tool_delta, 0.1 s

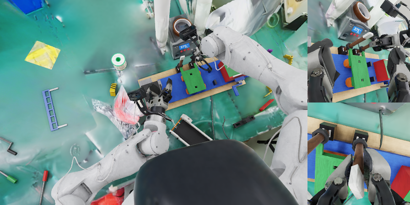R 195 927 427, -15 96 22, 84 0 55, 14. L 34 821 262, 15 21 97, 69 -72 5, 70. Camera 1044, 0 98 22, 100 0 0

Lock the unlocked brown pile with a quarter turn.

R500501500505500482486 L500500500500500500501
